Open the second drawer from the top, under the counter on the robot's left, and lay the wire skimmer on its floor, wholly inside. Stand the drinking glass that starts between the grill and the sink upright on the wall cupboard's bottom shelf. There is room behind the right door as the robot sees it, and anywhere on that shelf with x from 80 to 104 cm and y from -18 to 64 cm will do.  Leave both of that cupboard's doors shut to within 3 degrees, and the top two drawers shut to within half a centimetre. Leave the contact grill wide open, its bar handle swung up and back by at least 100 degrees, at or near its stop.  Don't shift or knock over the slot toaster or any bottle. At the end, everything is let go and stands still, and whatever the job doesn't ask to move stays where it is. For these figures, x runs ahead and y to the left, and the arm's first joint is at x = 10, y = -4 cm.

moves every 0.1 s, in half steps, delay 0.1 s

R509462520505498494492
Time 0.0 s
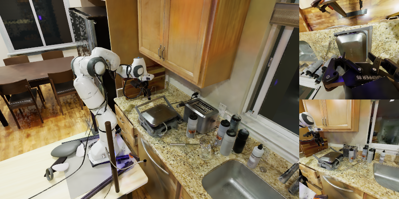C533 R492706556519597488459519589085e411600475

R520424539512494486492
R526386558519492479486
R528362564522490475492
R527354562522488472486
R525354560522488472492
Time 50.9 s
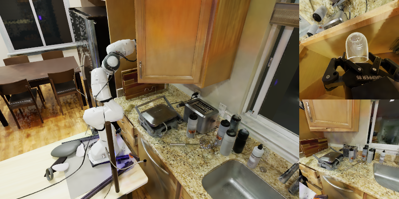C533 R560632601561579510483500599085e430617523

R429444479
R404430468
R396440456
R399464447
R420490449
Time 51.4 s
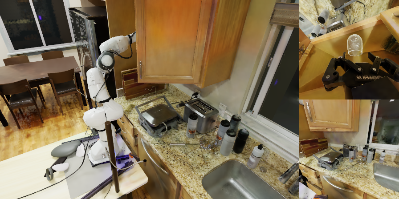C533 R547619598561578511482500598085e422614518

R427506449
R429512448497500500500
R430510449495498496500
R424506448494496492486
R424502448492494489486
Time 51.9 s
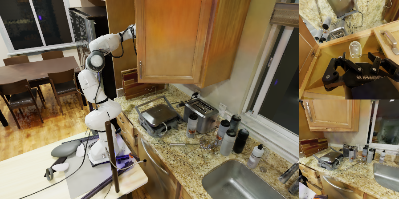C533 R531616590558580514481497598083e409609508

R420498446491492487489
R444500456492494486500
R443498457492492486489
R439500455495490486489
R428498450495488486491
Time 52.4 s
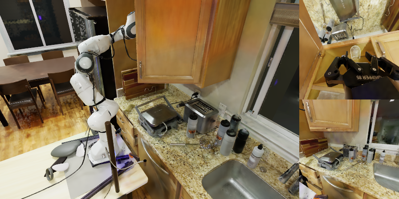C533 R517615584560579514476501597064e395610502

R447498459496490488500
R441496458497490485489e421528458
R437496456497488485489
R427496451497486485489
R445496460498488487500
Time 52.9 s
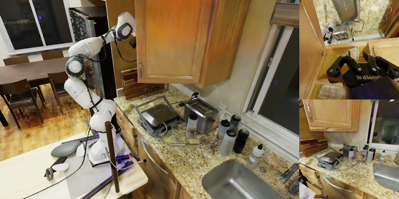C533 R505613578562577516470505595049e383614495

R443496457498488487489
R441498454497486485489
R431498448497484485491
R447498456499488488500
R443498450499486488488
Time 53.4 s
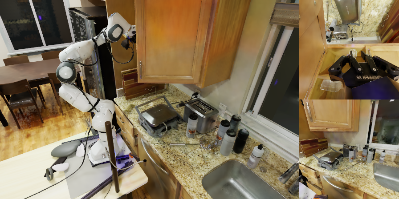C533 R492611572565574519463508593037e372619486

R441498444498484490489
R433498437498482490492
R449500448499486491500
R447502442500484493489e460540426
R447502435500482493489e462542419
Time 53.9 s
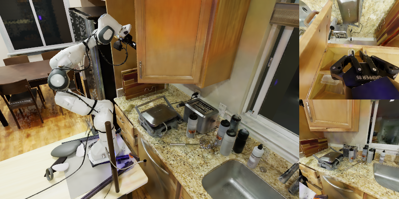C533 R480609565567570525456511589024e364626476

R441502424498480494492
R455502436498484494500
R458502430498482494489
R462502422498482494489
R459502411498478494489
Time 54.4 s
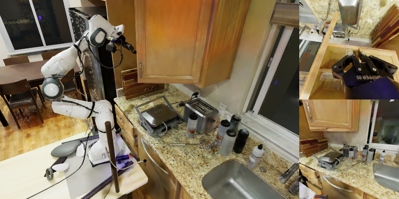C533 R469607555564569533445511583006e359632463

R472504429498484494500
R475504422501480494500
R480506416501480494500
R482504402500476497500
R489506422500482497490e505534423
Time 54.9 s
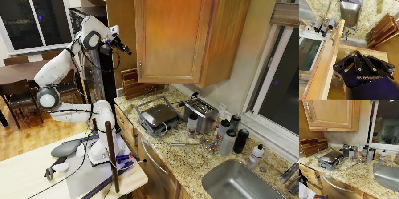C533 R463605543561568541437511577003e357638453

R501506418502478499497
R514506416502474499498
R523506408502470499500
R548504415506468501500
R569506427507468503500
